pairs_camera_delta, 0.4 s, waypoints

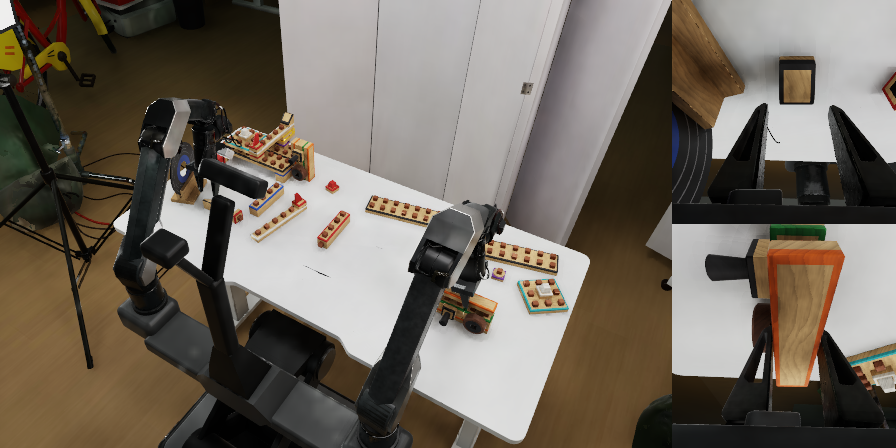R 306 168 1213, 13 76 63, 50 -60 62, 31. L -368 -98 1513, -7 81 58, 88 33 -35, 49. Camera 1042, 0 -72 -69

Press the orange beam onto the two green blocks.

R: position x=+0 y=+3 z=+1 rotation rx=+0.1 ry=+0.3 rz=+0.3 grip=-31 | L: position x=+0 y=+0 z=+0 rotation rx=+0.0 ry=+0.0 rz=+0.0 grip=+1
